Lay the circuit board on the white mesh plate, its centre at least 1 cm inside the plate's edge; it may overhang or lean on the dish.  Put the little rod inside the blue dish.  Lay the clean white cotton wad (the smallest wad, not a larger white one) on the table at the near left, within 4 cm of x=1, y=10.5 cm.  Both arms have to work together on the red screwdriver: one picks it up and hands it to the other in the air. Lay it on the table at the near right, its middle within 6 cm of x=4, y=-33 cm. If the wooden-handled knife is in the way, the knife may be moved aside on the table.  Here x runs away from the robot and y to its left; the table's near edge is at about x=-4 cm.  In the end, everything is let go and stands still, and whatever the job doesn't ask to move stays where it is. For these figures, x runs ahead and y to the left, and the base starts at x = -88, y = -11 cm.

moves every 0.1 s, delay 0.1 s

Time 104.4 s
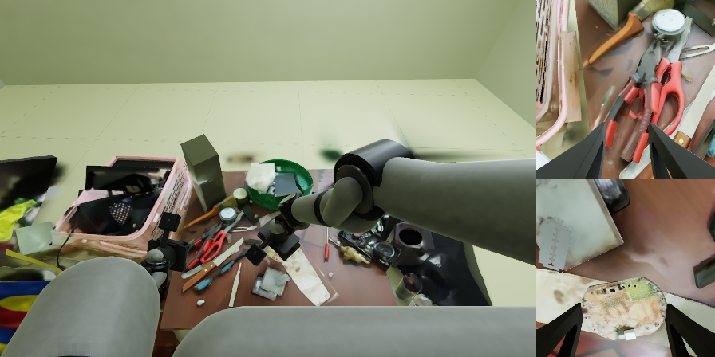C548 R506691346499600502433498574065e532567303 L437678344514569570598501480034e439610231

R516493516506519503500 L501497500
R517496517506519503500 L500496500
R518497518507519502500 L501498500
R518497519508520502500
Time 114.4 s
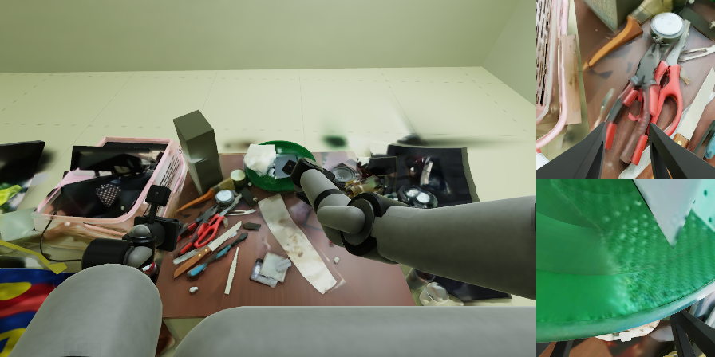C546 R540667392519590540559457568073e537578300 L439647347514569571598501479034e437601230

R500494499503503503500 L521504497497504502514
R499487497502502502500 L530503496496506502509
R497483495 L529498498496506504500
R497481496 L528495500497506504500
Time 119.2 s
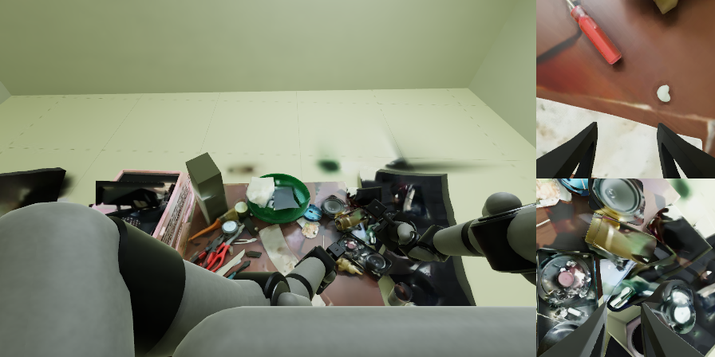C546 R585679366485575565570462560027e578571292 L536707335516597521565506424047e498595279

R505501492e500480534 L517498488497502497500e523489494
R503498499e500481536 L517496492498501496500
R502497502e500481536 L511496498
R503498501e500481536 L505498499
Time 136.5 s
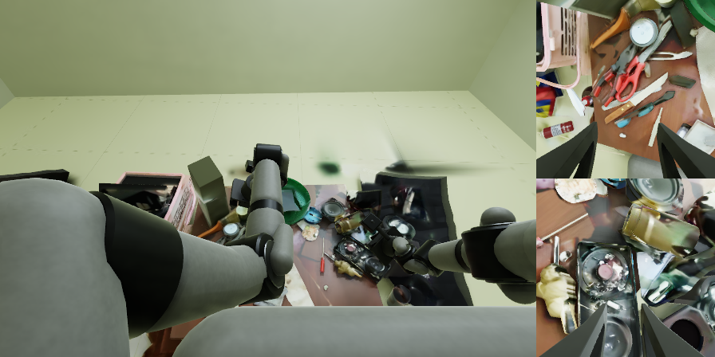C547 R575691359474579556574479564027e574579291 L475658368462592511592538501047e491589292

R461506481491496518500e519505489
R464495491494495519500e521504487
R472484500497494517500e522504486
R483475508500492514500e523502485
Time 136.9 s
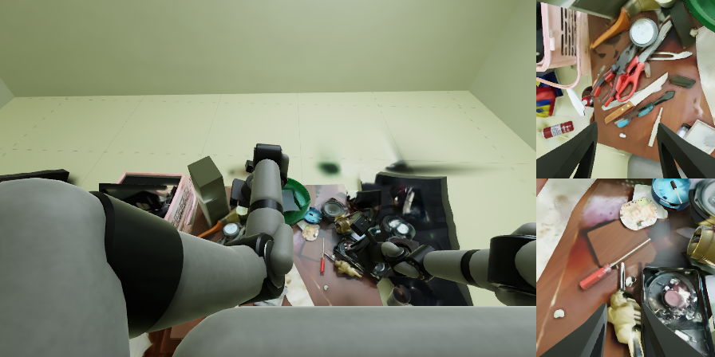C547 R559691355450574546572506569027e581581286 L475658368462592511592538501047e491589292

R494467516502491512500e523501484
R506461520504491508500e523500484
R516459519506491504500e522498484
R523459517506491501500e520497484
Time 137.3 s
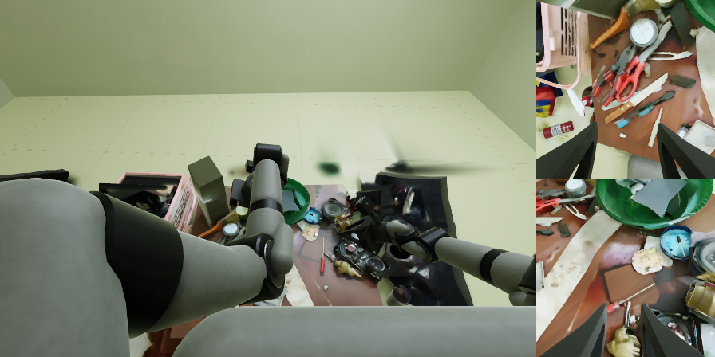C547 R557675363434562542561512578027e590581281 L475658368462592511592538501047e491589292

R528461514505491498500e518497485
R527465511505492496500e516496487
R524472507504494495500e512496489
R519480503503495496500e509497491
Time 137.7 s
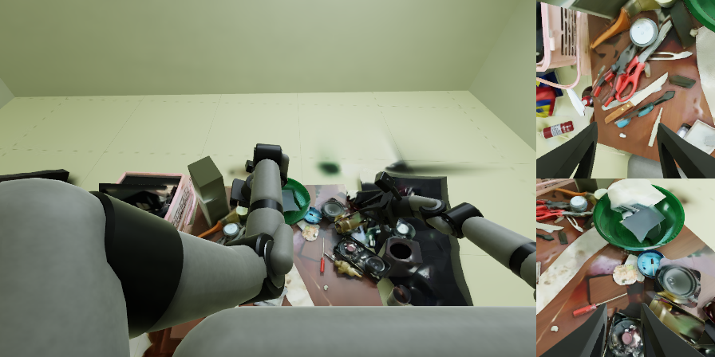C547 R567658371431560541553503585027e597580275 L475658368462592511592538501047e491589292

R512489499501497497500e505499494
R505497497e502499497
R500501497
R500502497
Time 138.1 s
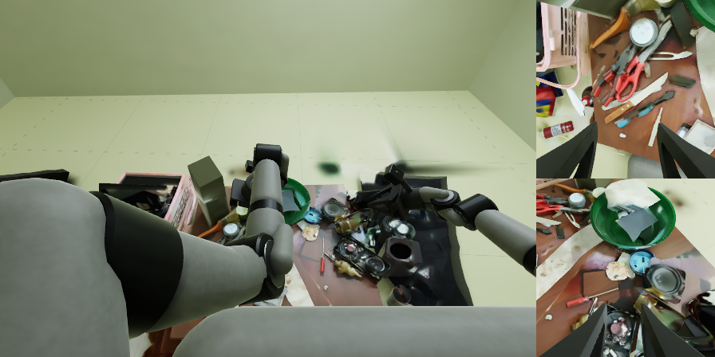C547 R571654372432562540550499587027e599580273 L475658368462592511592538501047e491589292

R500502498
R500501498
R500501498
R500501498
R500501498
R500501498
R500501498
R500501498
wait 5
R503504498501502498500 L507504496500504499500
R506509497502504495500 L514509491500507497500
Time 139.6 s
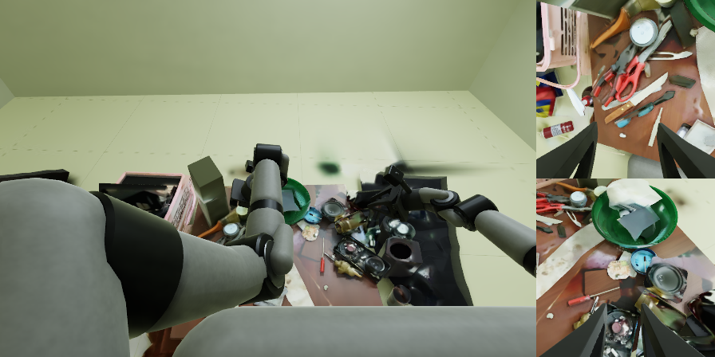C547 R571654371432562540550499587027e599580273 L476658368462592511593538500047e490590291

R509515495502507491500 L520516485499510496500
R511517494502508490500 L521520482498511495500
R509513496502507492500 L519518485499509496500e499512483
R510514495502508492500 L518516486499509496500e499511484
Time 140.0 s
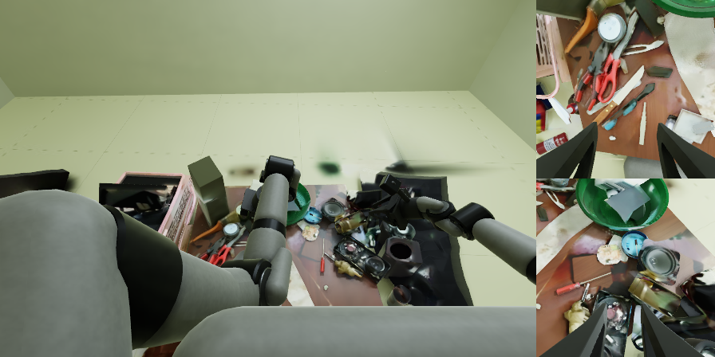C547 R574661369443568546556492582027e601580270 L485664363470594515594532486047e488596285

R511514496503508490500 L524516486500512495500
R510514495503507491500 L524514488500511495500
R510514495503508492500 L519517486499510496500
R511515495503509491500 L523518486500512495500
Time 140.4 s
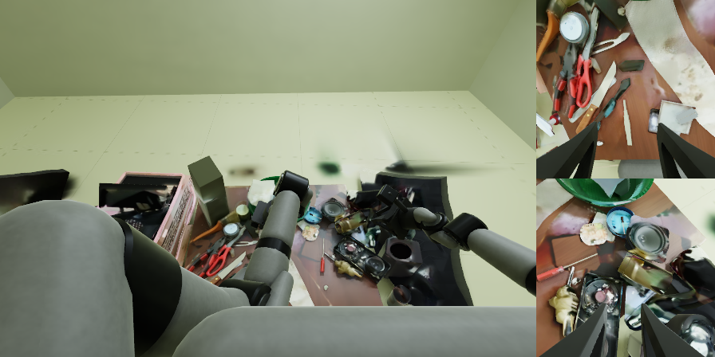C547 R578667367457573554563482575027e601582267 L494671357478596517592526472047e487600279

R508514495502507491500 L525516487500511494500
R507514495503507491500 L521516487500510495500
R508513498504508491500 L524517488500512495500
R505512496503507493500 L525516487500512495500
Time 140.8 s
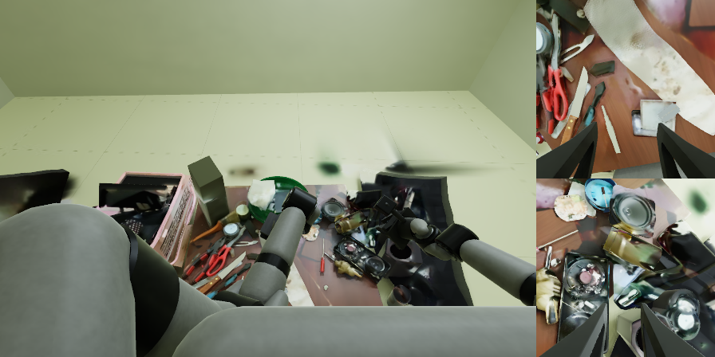C547 R583674364474576560568470567027e600584265 L503677351487597519589520458047e484603276

R503510497502505495500 L523517485499511495500
R506508498502505495500 L524518485499512494500
R505506499502505495500 L524516486499511495500
R502503499501503498500 L523516486500511495500
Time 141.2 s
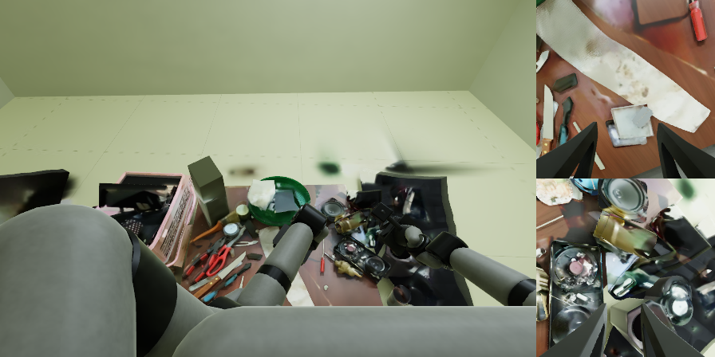C547 R584678363484576563570463562027e598587265 L514684345498598518582513444047e482604274

L526517486500512494500
R502498502 L524516485499511495500
R502497502 L520515486499510496500
R501498502 L520511491500509495500
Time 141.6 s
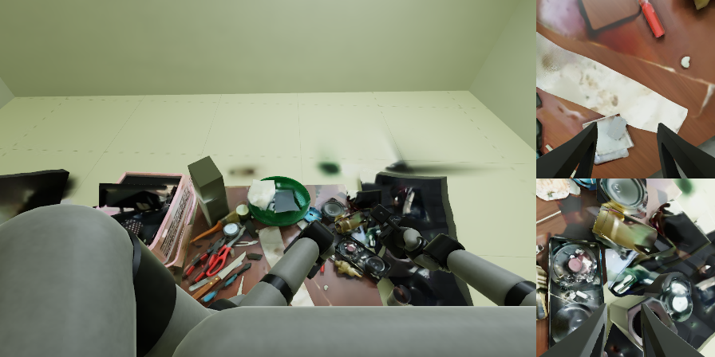C547 R584679362486576563570463561027e597587264 L523691339507598516573507432047e481604273

R501497502 L517509492500508496500
R501497502 L513506496501506497500
R501497503 L511503499501505498500
R501497503 L510501501501504498500
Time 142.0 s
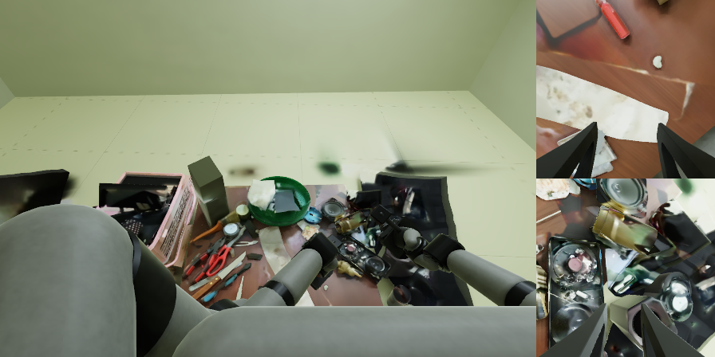C547 R585679362486576563570463561027e597587264 L528697334512598514566502425047e482604273

R501497502 L511499502502504498500
R501497502 L509499502502504498500
R501497503 L508500501501503498500
R500497503 L507500502501503498500
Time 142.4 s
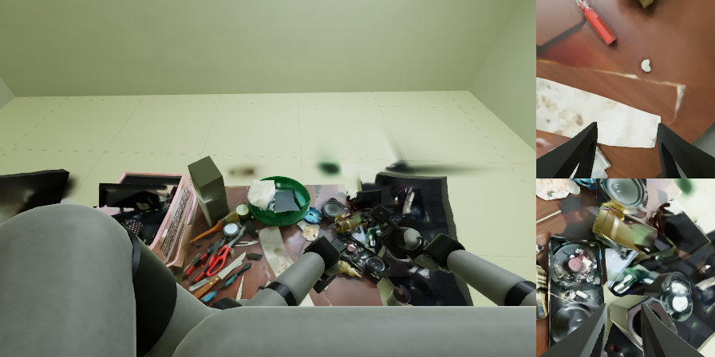C547 R585679362486576563570463561027e597587264 L531698333515598513563501422047e482603273

R501497502 L508500502502503498500
R501497502 L506498504502503499500
R501497503 L505497504
R501497503 L504496505
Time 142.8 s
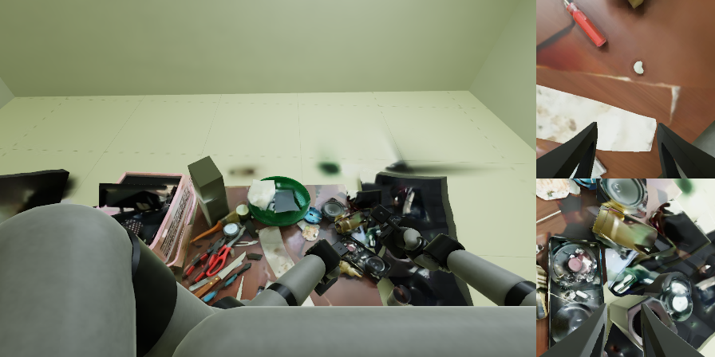C547 R585679362486576563570463561027e597587264 L533700332516598512561500421047e483603273

R501497502 L503495506
R501497502 L502496505
R501497503 L502496505
R500497503 L502497505
R501497502 L502497505
R501497503 L502496505
R501497503 L502496505
R501497503 L502496505
R500497502 L502496505
R500497502 L502496505
R500497502 L502496505
R501497502 L502497504
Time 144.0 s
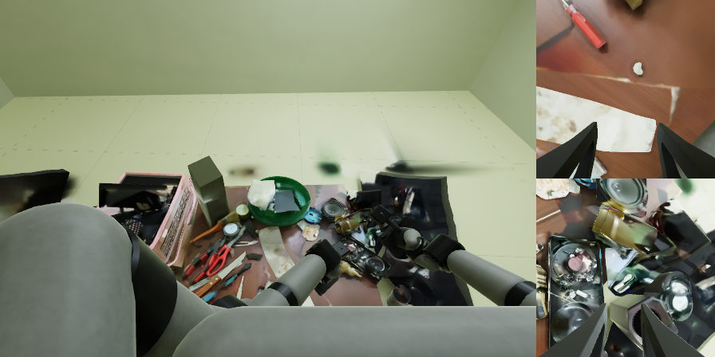C547 R585679362486576563570463561027e597587264 L533699332516598512561500420047e483603274

R501497502 L501498502
R500498502 L501498501
R500498502 L501498501
R500498501
hold
R500498501
R500498501
R501498501
R501498501
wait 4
Le507505488
Le515509477
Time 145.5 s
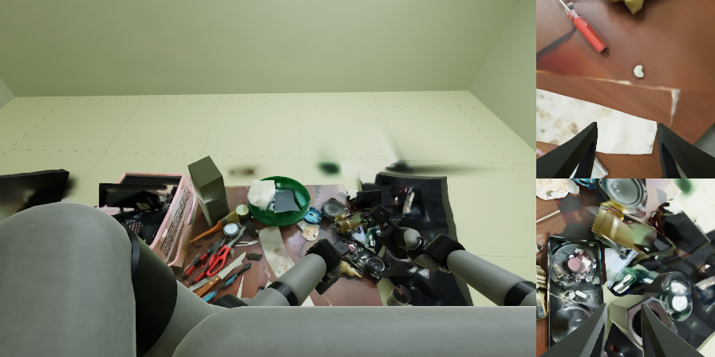C547 R585679362486576563570463561027e597587264 L533699334516598514560501420047e483603273

L503501494
L505504488497499498500
L502503493
L501502495
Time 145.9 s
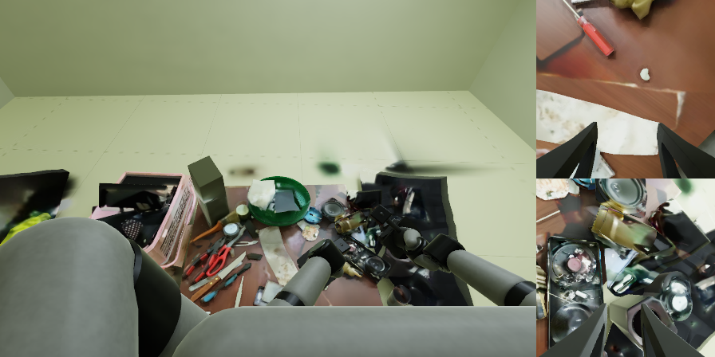C547 R585679362486576563570463561027e597587264 L533698335516598515560502420047e487605269

L501502495
L501502495
L501502495
L501502495
L501502495
L501501496
L500500498
hold
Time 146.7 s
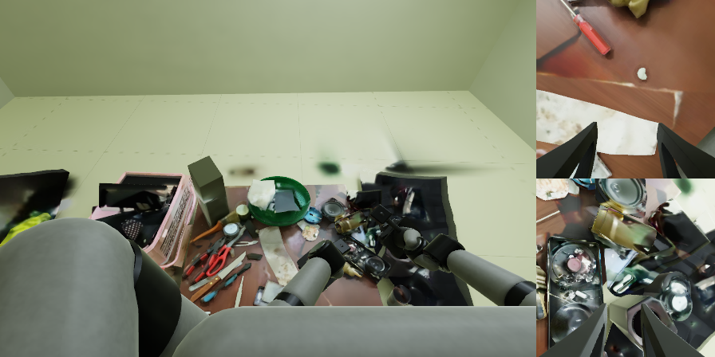C547 R585679362486576563570463561027e597587265 L533698334517598514560501420047e487605269

hold
R499502505496500499500
R498505509493501499500
R495506516489501499500
R492508520486501498500
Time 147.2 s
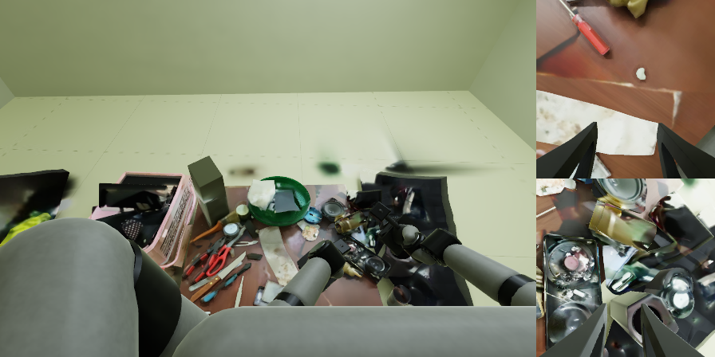C547 R585681365488580559571466561027e594587269 L534698334517598514560501420047e487605269

R492509522485502498500
R489507523485502499500
R489507523485502499500
R495499528490501498500
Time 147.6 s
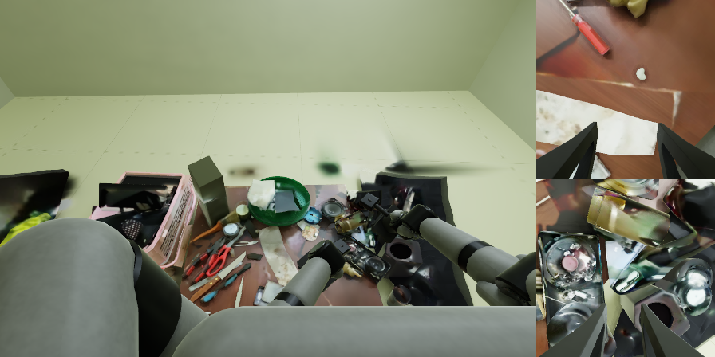C547 R585686371493591540573477565027e583587283 L534698334517598514560501420047e487605268

R485500517492500501500
R474505513492499502500e457515514
R478512503491499502500
R485515501490500501500 L500503499
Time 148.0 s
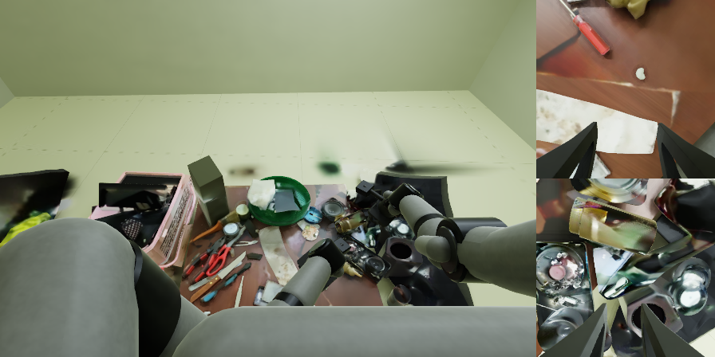C547 R585684379495595532573482566027e567584296 L534697334517598513560500420047e486605268

R495512503492501500500 L498508496
R499507508495501500500e489516510 L497509497
R497506509495500500500e488518509 L498508499
R493508506495499500500 L498506500
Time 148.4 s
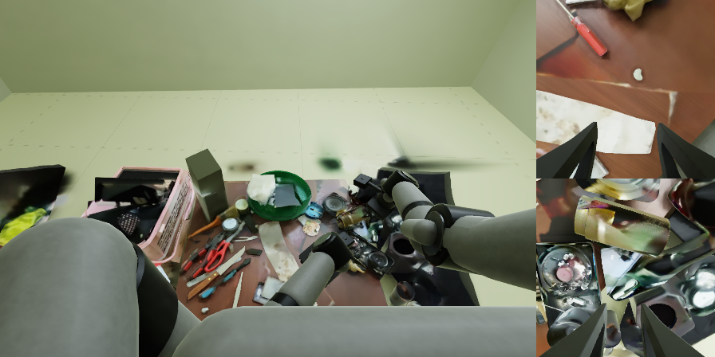C547 R588680378496598521574489566027e567583297 L539689331518598513561500421047e488608264

R492508507495500500500 L498504502
R498508504495501500500 L497504503
R499508505494501499500e494519506 L498505502
R498508505494501499500 L498506502
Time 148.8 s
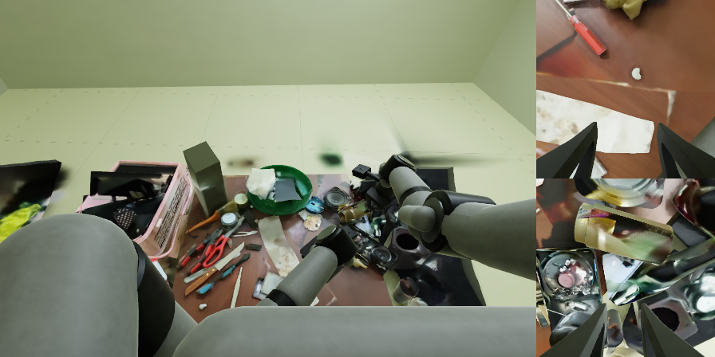C546 R586673382495599515576493565027e565579301 L538681332518598513560499420047e483608266

R497507506496500499500 L498505502
R497506507496500500500 L498505502
R499506506495501499500 L498505502
R498507505495501499500 L499505503
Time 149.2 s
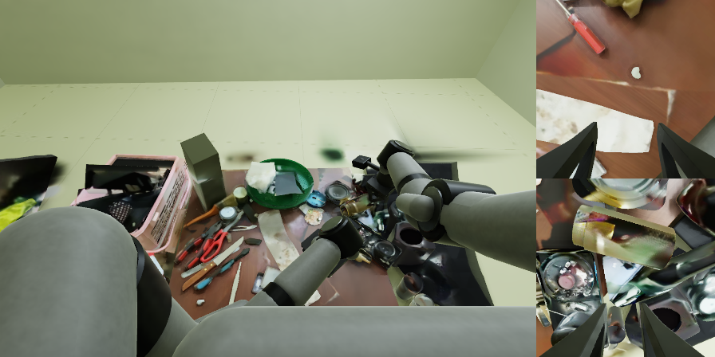C546 R585664384496599510576496565027e563573304 L538670332518598512559499419047e480604269

R497508504496501500500 L498505503
R498506505496501500500 L498505502
R500504503 L498505502
R499505500 L498505502
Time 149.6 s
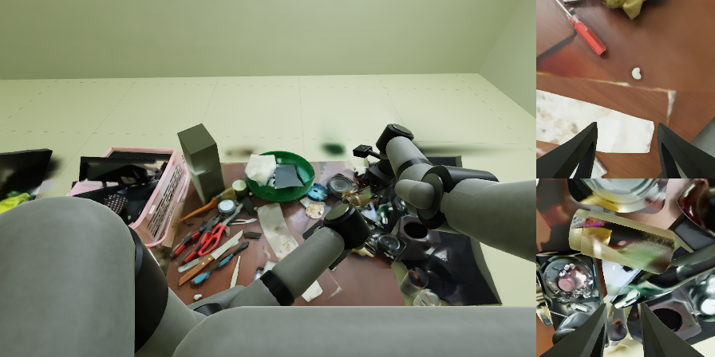C547 R581655390497600505575499566027e560568309 L535660336518598513561500421047e475602274

R499503498 L498503500
R499502498
R499501498
R499501498
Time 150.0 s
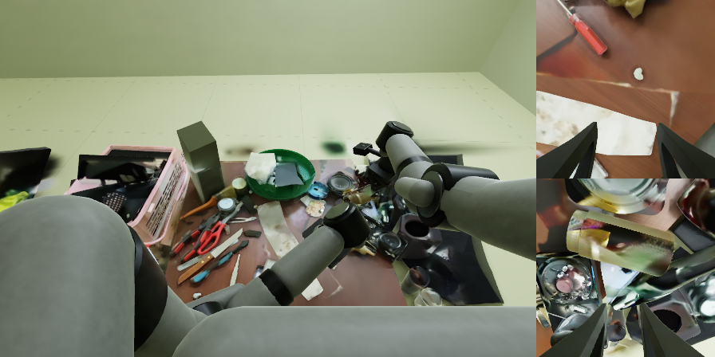C546 R587654387497600505576499565027e565569306 L540660333518598513560500420047e480603272

R499501498
hold
hold
hold
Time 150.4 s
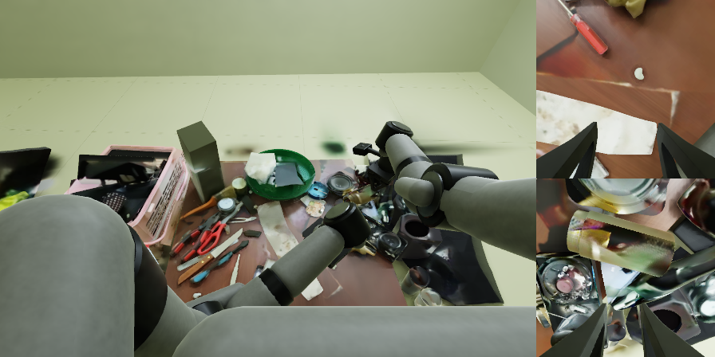C546 R586654387497600505575499566027e565569307 L540660333517598513560500420047e480603273

hold
hold
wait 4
L505508501
L511514501
